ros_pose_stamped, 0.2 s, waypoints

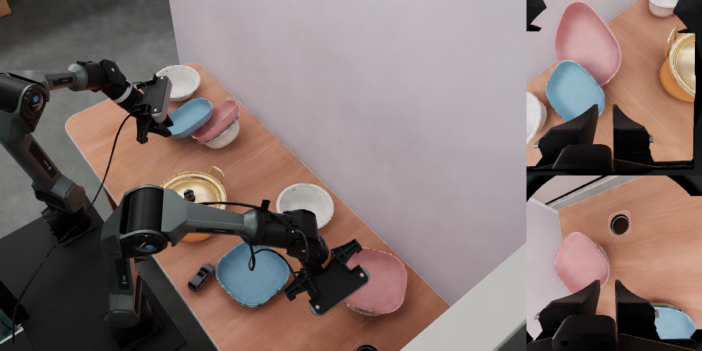R 346 -369 120, 30 -15 -94, -94 9 -31, 25. L 302 215 96, 46 -25 -85, -63 -76 -12, 24. Camera -38 -667 1086, 36 49 -79, 81 -59 0
right_pose: {position: {x: 0.3463, y: -0.3686, z: 0.1200}, orientation: {x: -0.654, y: 0.737, z: -0.159, w: 0.061}}
right_gripper: {position: 0.0247}
left_pose: {position: {x: 0.3019, y: 0.2153, z: 0.0956}, orientation: {x: 0.900, y: -0.342, z: 0.270, w: 0.036}}
left_gripper: {position: 0.0244}

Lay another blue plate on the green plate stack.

right_pose: {position: {x: 0.3465, y: -0.3687, z: 0.1203}, orientation: {x: -0.654, y: 0.737, z: -0.159, w: 0.062}}
right_gripper: {position: 0.0253}
left_pose: {position: {x: 0.3125, y: 0.2114, z: 0.0796}, orientation: {x: 0.898, y: -0.343, z: 0.275, w: 0.031}}
left_gripper: {position: 0.0250}
